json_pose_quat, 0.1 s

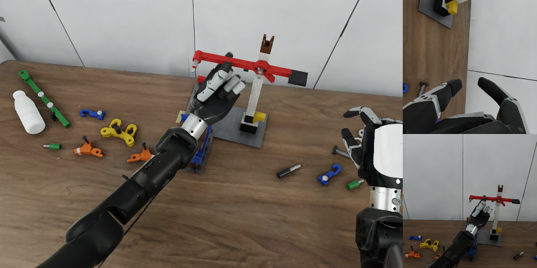R 529 -305 190, 75 26 -60, 61 6 79, 21, tips -8 134 177, -5 176 172, -12 129 110, -34 125 105, -51 127 109. L 601 -51 268, 5 -23 97, 99 -11 -8, 11, tips 50 141 167, 46 173 161, 41 132 105, 62 128 97, 78 128 96. Camera 170 -50 759, 46 6 -88, 12 -99 -1
{"right": {"position": [0.529, -0.305, 0.190], "rotation": [0.233, 0.572, 0.689, 0.379], "gripper": 0.021, "thumb": [-0.008, 0.134, 0.177], "index": [-0.005, 0.176, 0.172], "middle": [-0.012, 0.129, 0.110], "ring": [-0.034, 0.125, 0.105], "little": [-0.051, 0.127, 0.109]}, "left": {"position": [0.601, -0.051, 0.268], "rotation": [0.660, 0.057, 0.102, -0.742], "gripper": 0.011, "thumb": [0.050, 0.141, 0.167], "index": [0.046, 0.173, 0.161], "middle": [0.041, 0.132, 0.105], "ring": [0.062, 0.128, 0.097], "little": [0.078, 0.128, 0.096]}}

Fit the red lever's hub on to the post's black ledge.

{"right": {"rotation": [0.233, 0.572, 0.689, 0.380], "gripper": 0.025, "thumb": [-0.008, 0.135, 0.177]}, "left": {"rotation": [0.660, 0.056, 0.102, -0.743], "gripper": 0.000, "thumb": [0.050, 0.141, 0.168]}}
